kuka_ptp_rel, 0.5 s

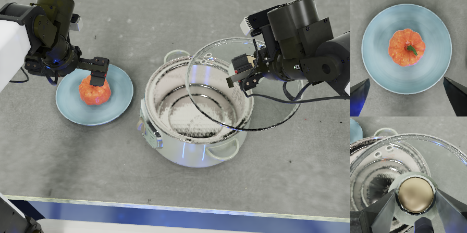R joints 34 80 80 -48 4 2, 329 -103 242, 57 31 -76, 49 -87 1, 45. L joints -8 90 78 -57 0 1, 356 253 146, 32 -4 -95, -14 -99 -1, 87. Camera -114 14 753, 53 3 -85, 6 -100 1

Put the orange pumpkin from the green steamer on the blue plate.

R: PTP_REL {A1 4.97, A2 5.50, A3 1.54, A4 3.77, A5 -0.96, A6 -0.93}
R: GRIP(24.1)
L: PTP_REL {A1 0.05, A2 0.05, A3 -0.13, A4 0.21, A5 0.02, A6 0.04}
L: GRIP(87.8)
